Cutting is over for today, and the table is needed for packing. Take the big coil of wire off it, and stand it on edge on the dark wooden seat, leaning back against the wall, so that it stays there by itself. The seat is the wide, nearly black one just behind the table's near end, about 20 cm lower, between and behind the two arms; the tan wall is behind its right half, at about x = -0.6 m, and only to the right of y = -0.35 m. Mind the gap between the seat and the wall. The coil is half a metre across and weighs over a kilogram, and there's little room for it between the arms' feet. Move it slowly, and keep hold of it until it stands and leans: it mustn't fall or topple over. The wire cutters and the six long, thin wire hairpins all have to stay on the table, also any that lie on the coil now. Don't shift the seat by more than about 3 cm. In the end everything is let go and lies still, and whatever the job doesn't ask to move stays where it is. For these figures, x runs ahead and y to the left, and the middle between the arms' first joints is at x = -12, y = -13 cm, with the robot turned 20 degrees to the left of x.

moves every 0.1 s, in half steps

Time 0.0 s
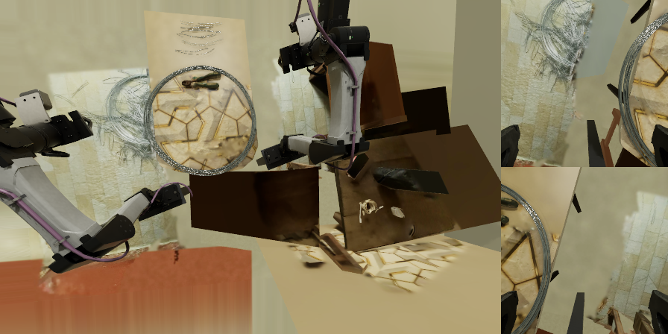C582 R554644347481589541593502538090 L391647283488591541593496536090

R476516510502494502471
R452532520504488503471
R436544528505484505484
R431546535509484506500
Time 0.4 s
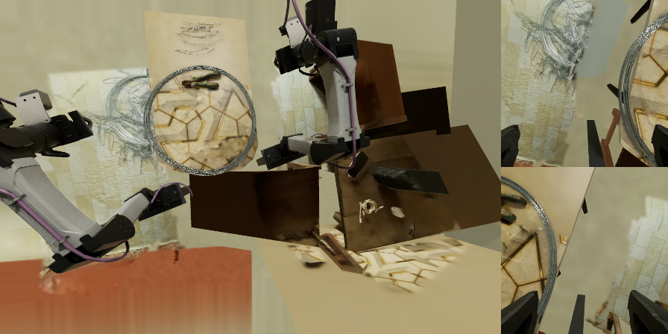C582 R547650348478589540589502545061 L391647283488591541593496536090

R432544543511486508500
R431544545511486508500
R431546545510484510500
R430548545510484510500
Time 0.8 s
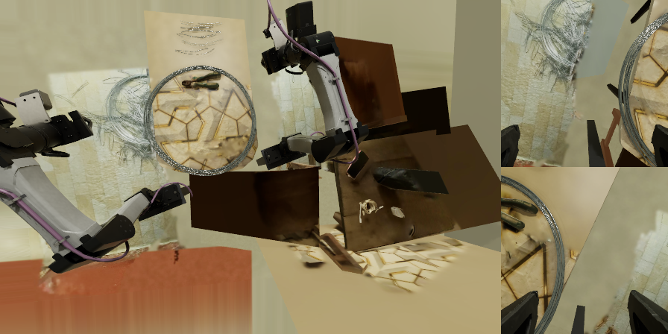C582 R537658353472587540585503553061 L391647283488591541593496536090

R428548543512482510500
R424548540512482512500
R426550540512480512500
R427548538512480512500
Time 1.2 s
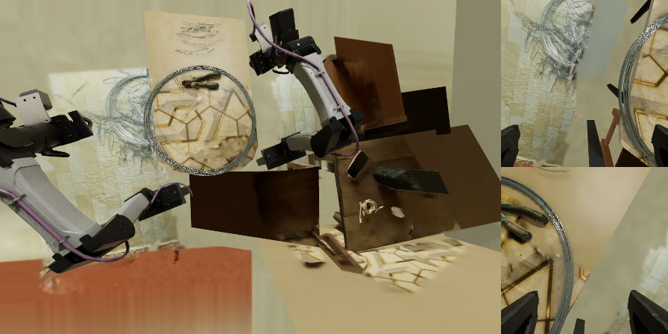C582 R527668358466585540580503560061 L391647283488591541593496536090

R429552539512480512500
R429556537512478510500
R431556535512476510500
R433560533514476511500
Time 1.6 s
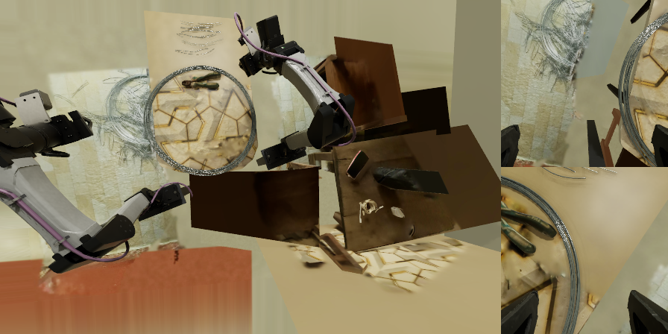C582 R518678363460583539574504567061 L391647283488591541593496536090

R436562530514476513500
R438562528514476513500
R443566527514474513500
R445566523514474511500
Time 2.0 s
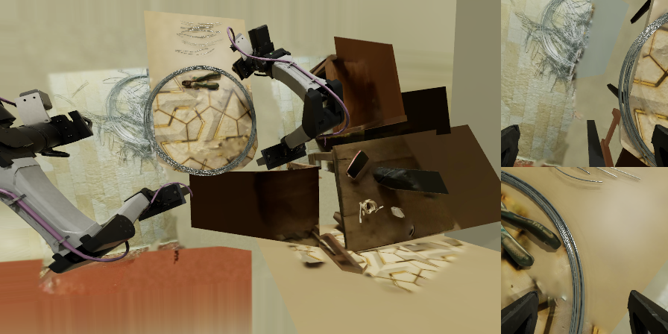C582 R511691366454580538567504574061 L391647283488591541593496536090

R452564520514474511500
R461542514512480510500
R470534511512482510500
R474528508510484510500
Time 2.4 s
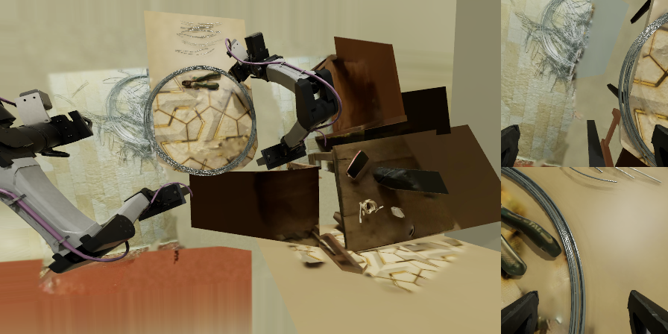C582 R507699368449578537562503579061 L391647283488591541593496536090

R479534505509486508500
R484536501505488505500
R486530500503488505500
R488522502503490505500
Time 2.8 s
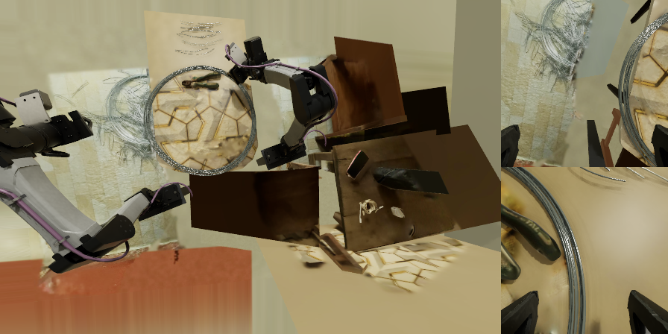C582 R505704368446576537558502581061 L391647283488591541593496536090

R488522500503490505500
R490524496501490504500
R491526494502490502500
R491526492502492502500
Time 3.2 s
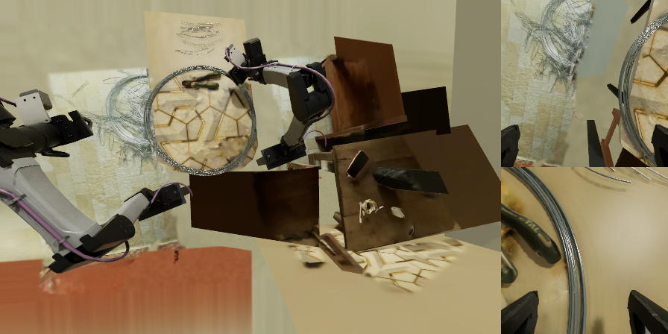C582 R504706369444574537556501583061 L391647283488591541593496536090

R493520493500492502500
R495514495500494502500
R495510495500494502500
R493508495
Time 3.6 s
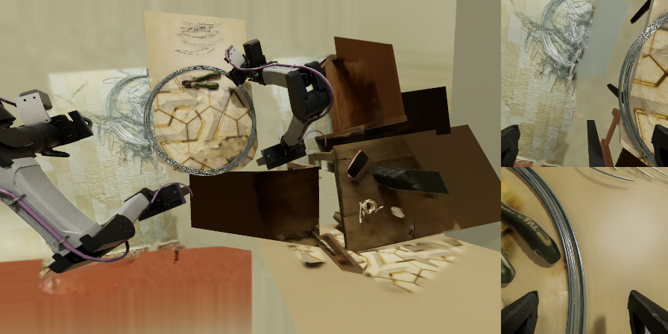C582 R504707369444574537555501583061 L391647283488591541593496536090

R495508493
R495510493
R495510493
R495510491
R495510491
R495510491
R497510491
R497510493
R497510493
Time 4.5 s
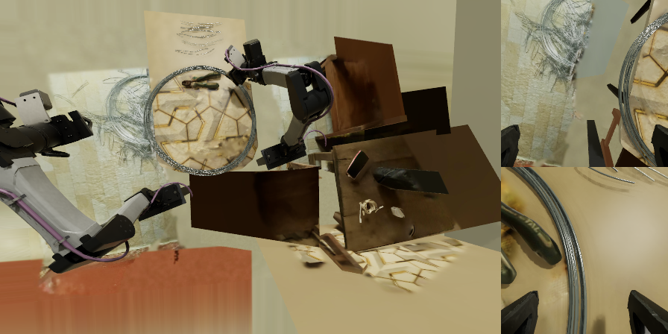C582 R504707369443574536555501584061 L391647283488591541593496536090

R497510493
R497508493
R497508493
R499508494
R499506496
R499506496
R499506496
R499506496
R499506496
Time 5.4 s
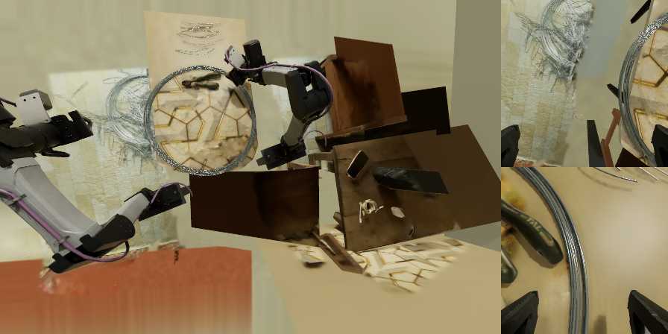C582 R504708368443574536554501584061 L391647283488591541593496536090

R499506496
R500504498
hold
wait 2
R498506498
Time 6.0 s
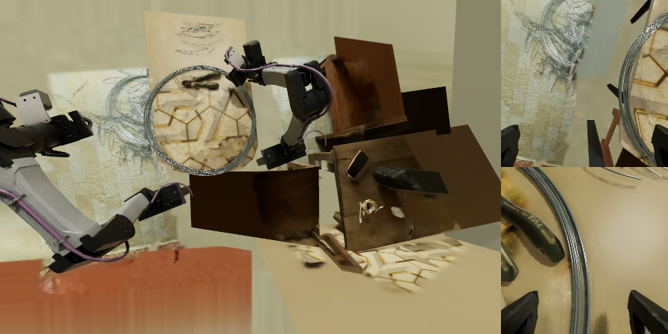C582 R503708368442574535553502585061 L391647283488591541593496536090

R498512498
R499514496
R500516498500502500500
R498514500
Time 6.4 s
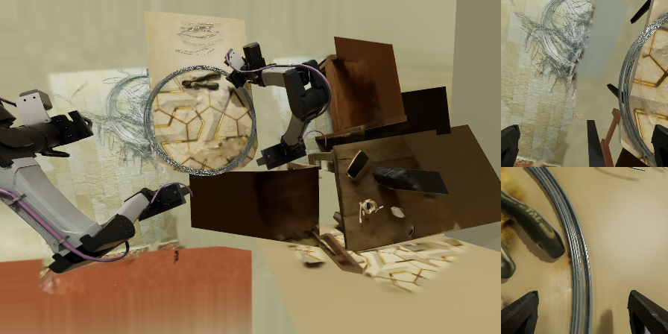C582 R504711367443574535553502585061 L391647283488591541593496536090

R498512502
R498514502
R498514502500504500500
R498514502
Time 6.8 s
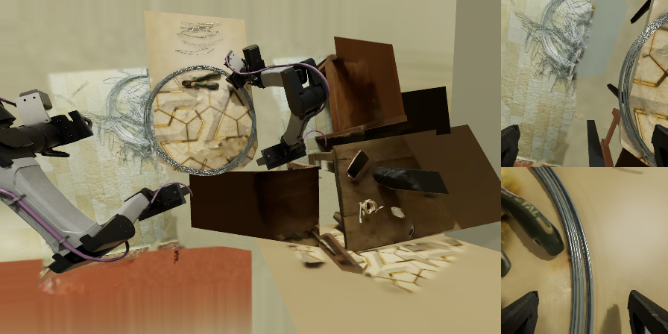C582 R504714367442574535553502585061 L391647283488591541593496536090

R498514502
R500514502500506500500
R502514502500506500500
R501516504500506500500
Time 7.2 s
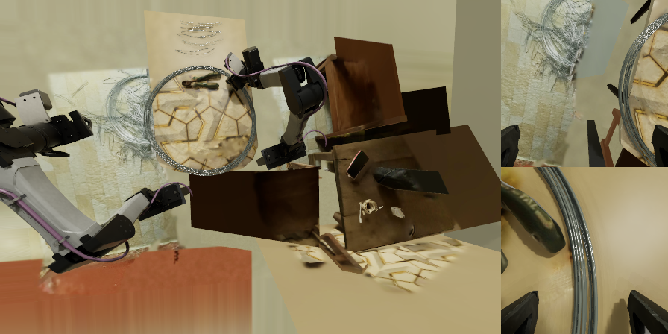C582 R503716367442574534553502585061 L391647283488591541593496536090

R501516504500506500500
R501514504500506500500
R501514504500506500500
R501518504500506500500
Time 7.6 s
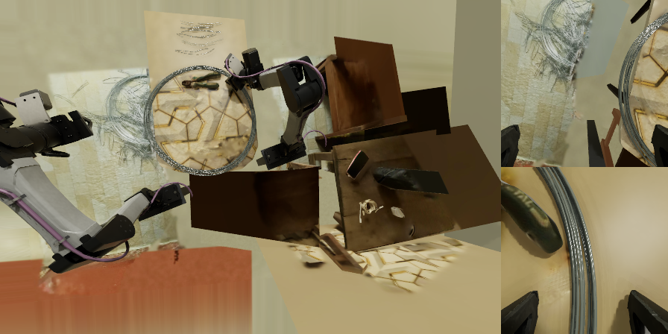C582 R503717368442573536553501585061 L391647283488591541593496536090

R502520500498506500500
R505526497496506497500
R500500500500500500500
R500500500
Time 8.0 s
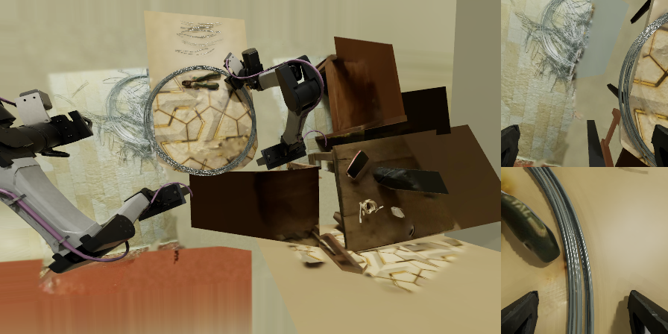C582 R502717369440571537553501585061 L391647283488591541593496536090

hold
hold
R502502498498500500489
R502504498498500500489
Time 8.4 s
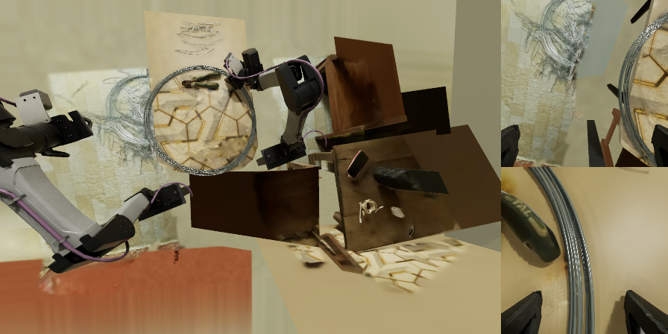C582 R502717369440571537553501585053 L391647283488591541593496536090

R502504498498500500460
R500504498498500498460
R500502498498500498466
R502502500500502498484
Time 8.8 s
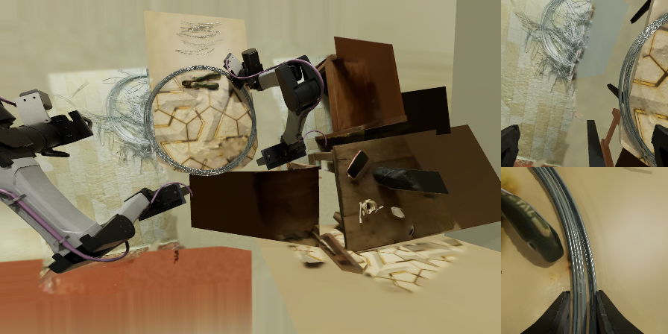C582 R502717368439571536552501585017 L391647283488591541593496536090

R504504503500502498484
R506502503500502498485
R506502503
R504502503
R502504500
R504504501
R504502503
R504502503
R504504501
R504502503
R504502501
R504502501
R504504501
R504504503
R504502503
R504502503
R504502503
R504502501
R504504501
R504504501
R504502501
R504502501
R504502501
R504502501
R504502501
R504502501
R504502501
R504488503503502496490
R503474505505502495490
R505454505510502491490
R507434507514502490490
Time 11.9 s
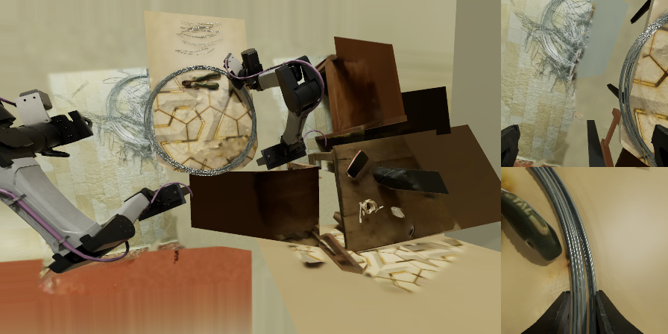C582 R503717368442573537554500584016 L391647283488591541593496536090

R503412507518500489490
R494390511524496492490
R487382514527494494490
R483380517527492494490
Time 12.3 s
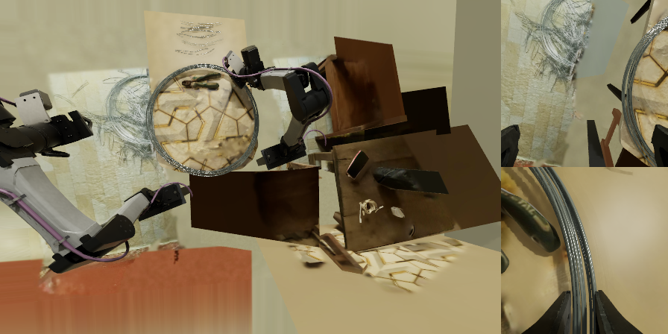C582 R505711367448576540557495582016 L391647283488591541593496536090

R481400519525490498490
R480416521522490502490
R482430521521490506490
R482434521519490505490
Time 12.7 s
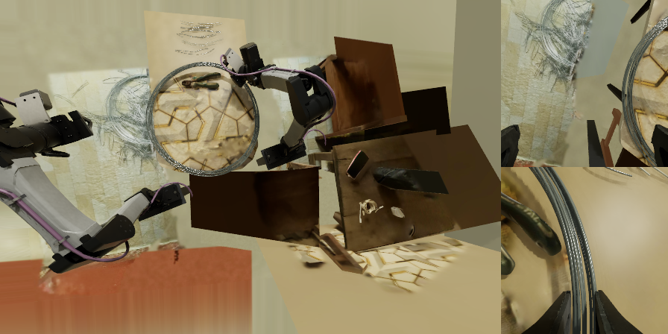C582 R505707367451576542556491582016 L391647283488591541593496536090

R482432521521490506490
R480432521521490506490
R480432521521490506490
R482432521521490506490
R482432521521490506490
R480432521521490506490
R480432521521490506490
R480432521521490506490
R482432521521490506490
R480432521521490506490
R480436521519490507490
R480442521519492507490
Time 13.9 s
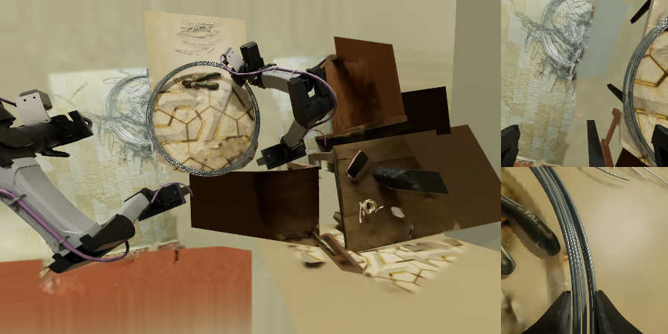C582 R505705367451576542556490582016 L391647283488591541593496536090

R481446519517492507490
R481446519517492507490
R481446519517492507490
R481444519517492507490
R481446519517492507490
R481450517517492507490
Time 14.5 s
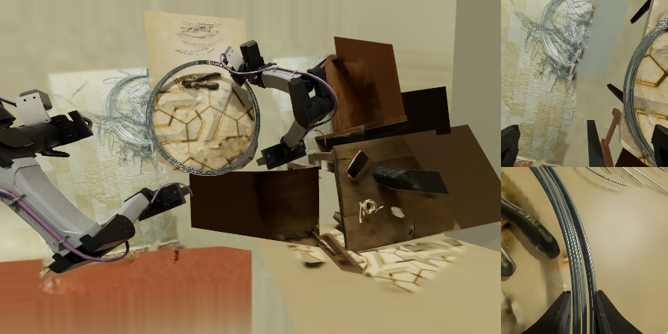C582 R505704367451576543555489583016 L391647283488591541593496536090

R483456515515494507490
R483460515513494506490
R483460515513494506490
R483460515513494506490
R483460515513494506490
R485460516513494506490
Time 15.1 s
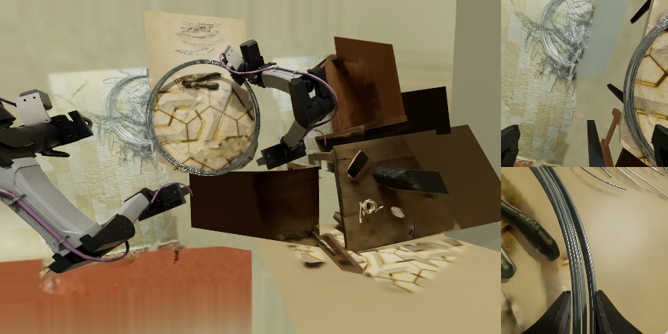C582 R504703368450575543554488583016 L391647283488591541593496536090

R485462514513494506490
R488470512511496508490
R488474510509496508490
R488474510509496508490
R488476510509496508490
R488474510509496508490
R489462514511496506490
R493450517514498502490
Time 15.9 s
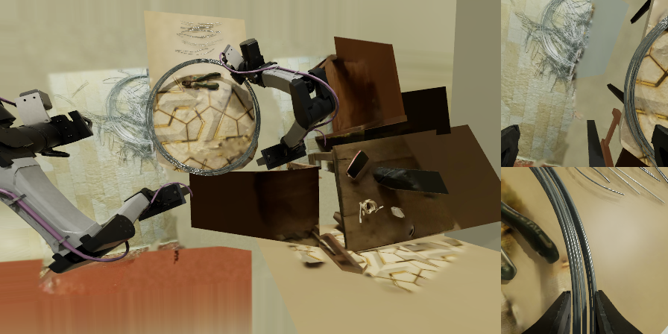C582 R504701368450575544554487583016 L391647283488591541593496536090

R496428524520498501490
R499412528523500498490
R502394537527502496490
R506382546532504493490
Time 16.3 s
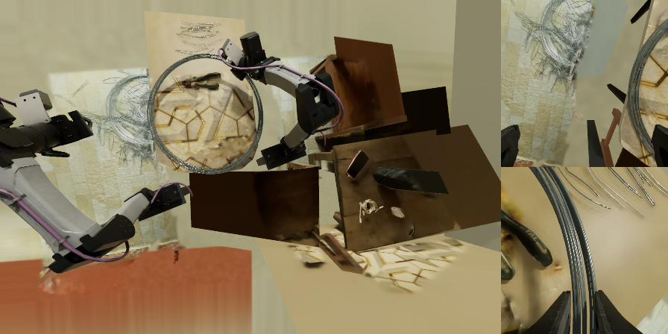C582 R505692370452574547551480583016 L391647283488591541593496536090

R512374549534508494490
R516370551534510492490
R518368552534510492490
R520364552534512490490
